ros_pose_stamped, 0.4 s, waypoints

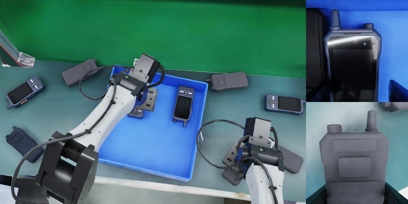R 219 -267 57, 7 -11 -99, -59 -81 5, 54. L 410 39 43, 23 -3 -97, -17 -99 -1, 63. Camera 99 -20 949, 32 2 -95, 5 -100 0
right_pose: {position: {x: 0.2191, y: -0.2666, z: 0.0565}, orientation: {x: 0.949, y: -0.307, z: 0.052, w: 0.042}}
right_gripper: {position: 0.0539}
left_pose: {position: {x: 0.4099, y: 0.0387, z: 0.0432}, orientation: {x: 0.989, y: -0.085, z: 0.119, w: 0.003}}
left_gripper: {position: 0.0630}

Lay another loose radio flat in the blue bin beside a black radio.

right_pose: {position: {x: 0.2849, y: -0.1831, z: 0.1565}, orientation: {x: 0.967, y: -0.235, z: 0.099, w: 0.027}}
right_gripper: {position: 0.0376}
left_pose: {position: {x: 0.3994, y: 0.0482, z: 0.0732}, orientation: {x: 0.991, y: -0.086, z: 0.102, w: 0.010}}
left_gripper: {position: 0.0633}
